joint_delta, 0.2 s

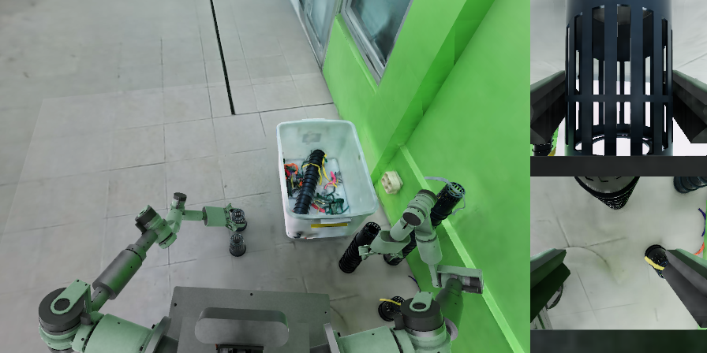R joints 132 -51 -85 -113 74 143 50, 332 -447 348, 0 1 -100, 0 -100 -1, 75. L joints 18 95 127 -30 51 67 -57, 613 78 68, 26 -82 -51, 95 30 -1, 67. Camera -100 -26 1482, 56 0 -83, 4 -100 3

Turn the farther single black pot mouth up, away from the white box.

L500500500500500500500495
